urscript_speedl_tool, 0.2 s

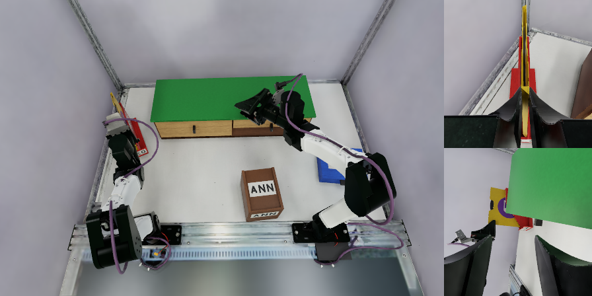R 56 700 565, -70 18 69, 36 92 13, 52. L -390 760 526, -42 5 90, 91 -3 42, 8. Camera 956, -2 87 50, 100 2 0

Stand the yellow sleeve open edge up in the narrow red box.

speedl(in_tool([0.000, 0.000, 0.000, 0.00, 0.00, 0.00]), a=5) # right
rq_move(112) # right
speedl(in_tool([-0.037, -0.002, -0.001, 0.00, -0.04, 0.01]), a=5) # left
rq_move(255) # left
